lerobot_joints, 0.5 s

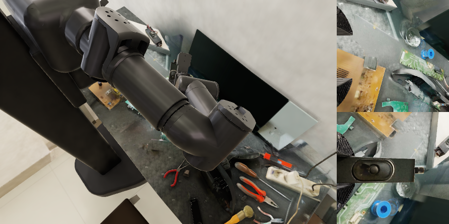R joints -57 -89 99 -139 -72 24 -9, 252 -174 173, 28 52 -81, 69 -69 -20, 42. L joints -37 97 -88 -131 38 4 -13, 235 224 172, 24 -62 -74, -93 -37 1, 68. Camera -115 -567 957, 30 35 -89, 75 -66 0
{"right_j1.pos": -57.2, "right_j2.pos": -88.7, "right_j3.pos": 99.3, "right_j4.pos": -138.7, "right_j5.pos": -72.1, "right_j6.pos": 23.9, "right_j7.pos": -8.6, "right_grip.pos": 40, "left_j1.pos": -37.5, "left_j2.pos": 97.0, "left_j3.pos": -87.9, "left_j4.pos": -130.7, "left_j5.pos": 37.5, "left_j6.pos": 3.7, "left_j7.pos": -13.4, "left_grip.pos": 65}

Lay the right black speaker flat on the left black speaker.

{"right_j1.pos": -63.6, "right_j2.pos": -62.5, "right_j3.pos": 92.4, "right_j4.pos": -130.4, "right_j5.pos": -56.6, "right_j6.pos": 41.2, "right_j7.pos": 6.1, "right_grip.pos": 0, "left_j1.pos": -55.6, "left_j2.pos": 69.4, "left_j3.pos": -73.7, "left_j4.pos": -135.0, "left_j5.pos": 32.4, "left_j6.pos": 45.5, "left_j7.pos": -39.3, "left_grip.pos": 65}
